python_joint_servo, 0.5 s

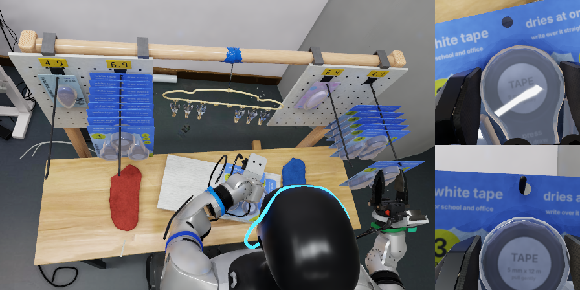R joints 25 -47 -14 0 74 -52 34, 213 -341 333, 86 6 50, 4 -100 4, 47. L joints -56 2 -51 26 -76 43 54, 287 -73 57, 48 -19 -85, -37 -93 0, 47. Camera -5 194 939, 41 -19 -89, -4 -98 19
right.servo_j([0.433, -0.824, -0.242, 0.001, 1.285, -0.904, 0.600])
right.gripper.move(0.047)
left.servo_j([-0.969, 0.036, -0.883, 0.461, -1.329, 0.757, 0.948])
left.gripper.move(0.047)

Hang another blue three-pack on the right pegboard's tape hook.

right.gripper.move(0.028)
left.servo_j([-0.975, 0.019, -0.897, 0.478, -1.314, 0.742, 0.930])
left.gripper.move(0.028)
